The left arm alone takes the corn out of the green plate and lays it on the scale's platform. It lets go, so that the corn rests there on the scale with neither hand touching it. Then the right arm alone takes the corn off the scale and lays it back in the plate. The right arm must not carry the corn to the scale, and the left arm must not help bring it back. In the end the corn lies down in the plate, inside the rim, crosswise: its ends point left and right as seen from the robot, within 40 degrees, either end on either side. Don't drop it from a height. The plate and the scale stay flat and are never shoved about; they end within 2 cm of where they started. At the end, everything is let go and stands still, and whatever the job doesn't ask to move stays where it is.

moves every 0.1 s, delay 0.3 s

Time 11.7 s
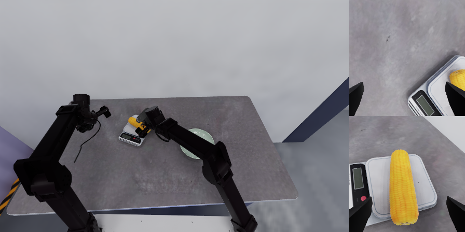C550 R460663383444560558559480578088 L402655378493585553582474551087

R500505501
R500502501
hold
hold
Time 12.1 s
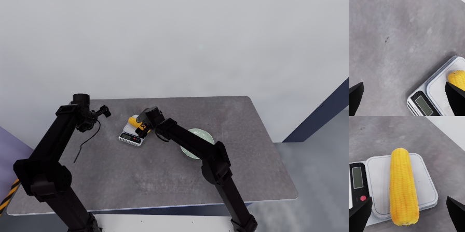C550 R460665384445560558559480578088 L403654378494584553582474551087

R498506503500501500500
R495511506
R488524513499504500500
R483534517499507500500
R483538517499506500493
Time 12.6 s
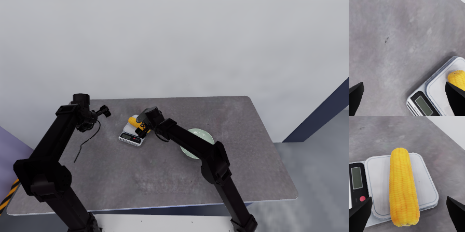C550 R459666384445560558560480578088 L403654378494584554582474551087

R485536515500503500493
R490521512500501500494
R493511509
R497504504500500500460
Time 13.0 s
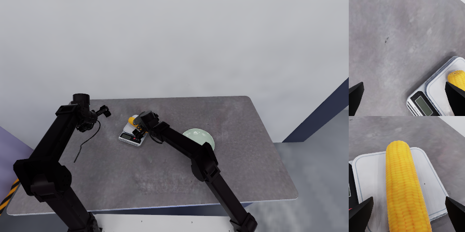C550 R453679390449561561565481574084 L403654378494584554582474551087

R500503501500500500460
R501503500500500500460
R501502500500500500460
R501501500500500499460
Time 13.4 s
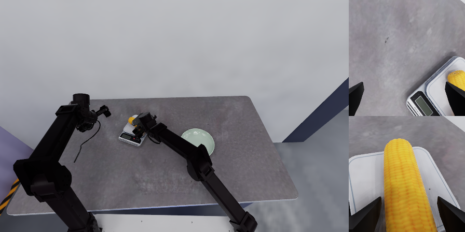C550 R451683393449560561565481573057 L403654378494584554582474551087

R501501500499500499460
R501501499499500499460
hold
hold
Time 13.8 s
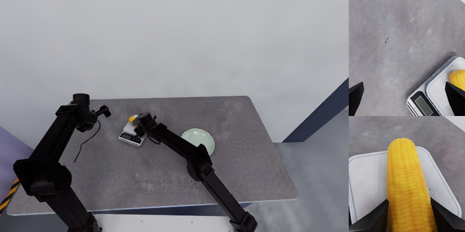C550 R451683393449560561565481573043 L403654378494584554582474551087

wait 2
R504494499
R507487498
R527479492500499500490
R544472487500498501490
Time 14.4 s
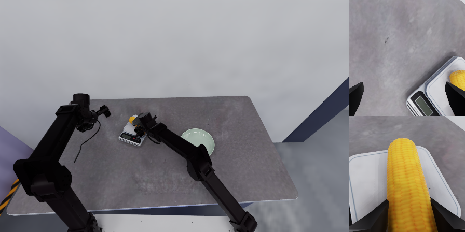C550 R451683393449561561565481573043 L403654378494584554582474551087

R557470486501493503490
R562473485501489504490
R563482481500484503490
R562487478499481503490
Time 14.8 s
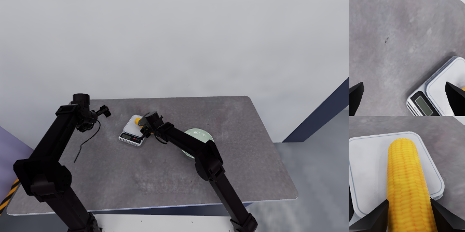C550 R464679388450564558564482575043 L403654378494584554582474551087

R561492476498478503490
R561495476498477503490
R562501473498477502490
R562505471497478502490
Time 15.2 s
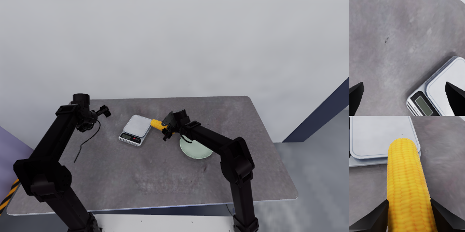C550 R491675382439564546551487585043 L403654378494584554582474551087

R560512471497480502490
R559517471498481502490
R549523474499486503490
R538528478500490503490
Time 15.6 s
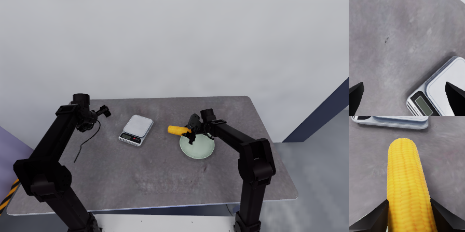C550 R517677375429565528530493595043 L403654378494584554582474551087

R520525485500494503490
R509519491501496503490
R500511495501497503490
R497507497501498503490
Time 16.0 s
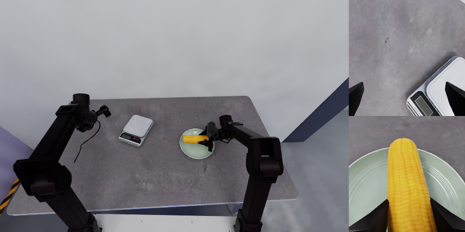C550 R537687368426565517518495598043 L403654378494584554582474551087

R497504497
R498503496
R499502496
R499502496
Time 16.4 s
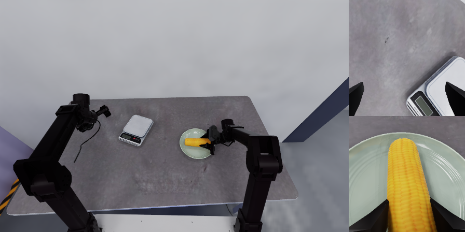C550 R538692368424563516516494598043 L403654378494584554582474551087

R499502496
R499502496
R499501496
R499501497
R499501497
R499501497
R499501498
hold
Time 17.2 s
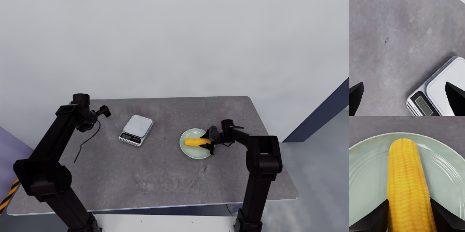C550 R538692368424563517516493598043 L403654378494584554582474551087

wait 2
R500500499499500500524
R500500499499500500524
R504494499500500500526
R509485502502500500510
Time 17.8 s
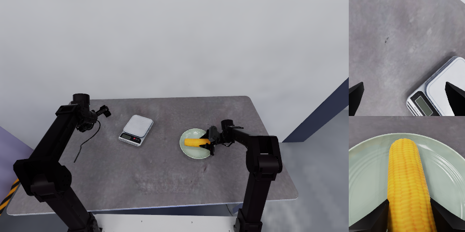C550 R538692367424562516515493599044 L403654378494584554582474551087

R518465502503500501520
R524448502504500501516
R525441501505500502509
R523443498504499502500
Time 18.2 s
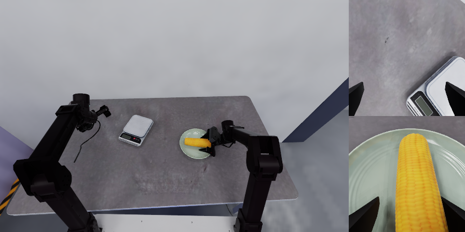C550 R540691365425564513516499599075 L403654378494584554582474551087

R516458497503499503500
R511470498503499503500
R504482501503499503500
R501487504504499502500
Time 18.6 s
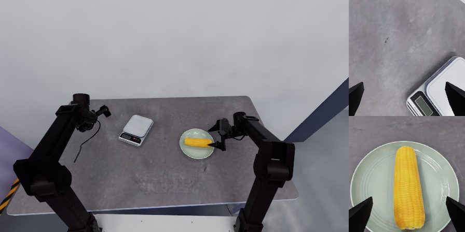C550 R549674365425565515516496599087 L403654378494584554582474551087

R499490505504499502500
R499491505504500503500
R499492505504500503500
R499492505504500503500
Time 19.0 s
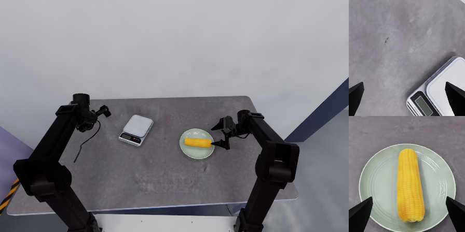C550 R551670364425565513516497599087 L403654378494584554582474551087

R500493504503500502500
R501495503
R500497502
hold
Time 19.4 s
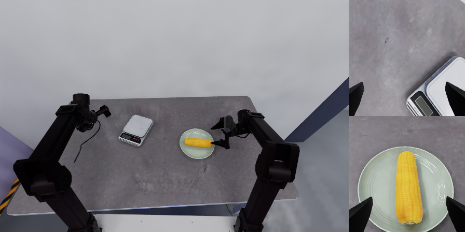C550 R551669364424563514516496599087 L403654378494584554582474551087

hold
hold
hold
hold
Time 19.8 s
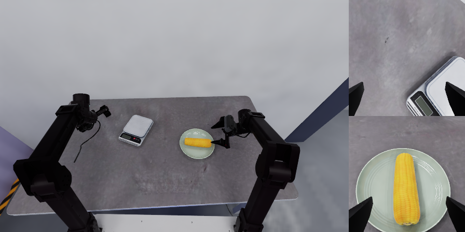C550 R551668365423562515516495599087 L403654378494584554582474551087

hold
hold
hold
hold
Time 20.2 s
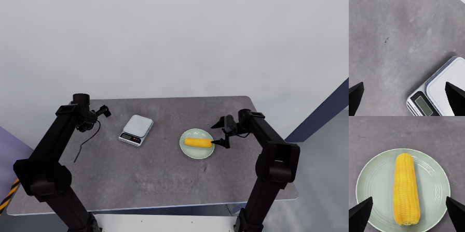C550 R551668365423562515516495599087 L403654378494584554582474551087

hold
hold
hold
hold
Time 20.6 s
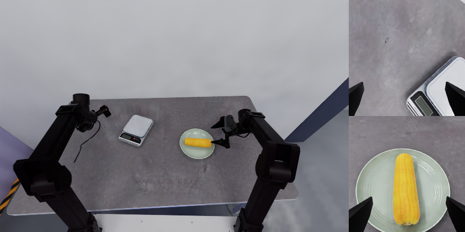C550 R551668365423562515516495599087 L403654378494584554582474551087

hold
hold
hold
hold
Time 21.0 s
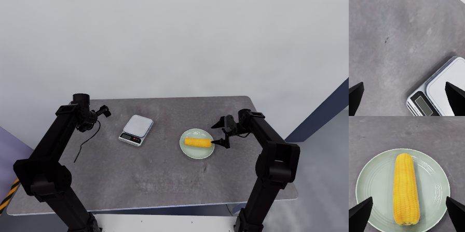C550 R551668365423562515516495599087 L403654378494584554582474551087

done
